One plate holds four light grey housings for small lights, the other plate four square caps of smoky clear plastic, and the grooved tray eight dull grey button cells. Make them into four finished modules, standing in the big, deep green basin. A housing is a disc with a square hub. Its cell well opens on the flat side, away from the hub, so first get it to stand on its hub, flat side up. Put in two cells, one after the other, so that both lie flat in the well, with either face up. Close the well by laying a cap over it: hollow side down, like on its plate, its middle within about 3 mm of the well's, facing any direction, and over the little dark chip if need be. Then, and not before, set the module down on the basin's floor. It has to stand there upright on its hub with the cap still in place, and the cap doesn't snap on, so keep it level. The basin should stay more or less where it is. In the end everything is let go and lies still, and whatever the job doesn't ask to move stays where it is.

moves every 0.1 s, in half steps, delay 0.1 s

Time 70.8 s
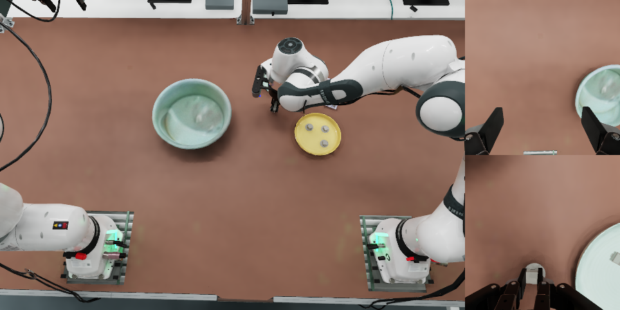C571 R540755390500600499523501597020e615624324 L379658417505600503600495500089e378597295

R500500502500500500528
R500500502500500500528
R500500502500500500519
R500500502500500500507
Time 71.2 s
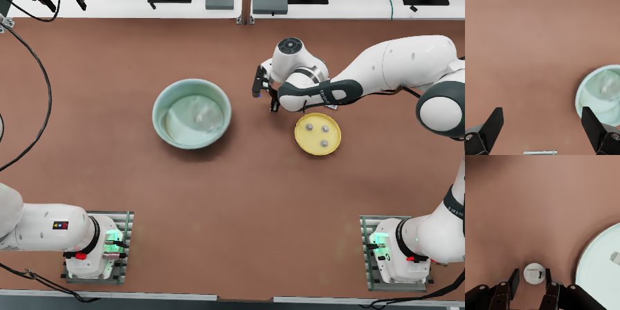C571 R540755390500600499523501597044e615624324 L379658417505600503600495500089e378597295

hold
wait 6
R500502502503500512500
R500504502506500523500
R500506502509500533500
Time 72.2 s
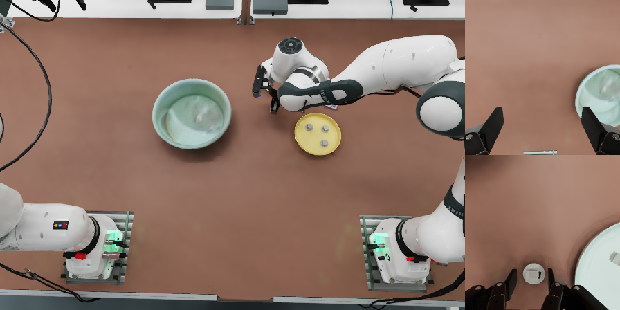C571 R540755391498600500523500597047e616624324 L379658417505600503600495500089e378597295

R503506494508498539500
R505504490508496541500
R503500488508496543500
R501498488508498543500
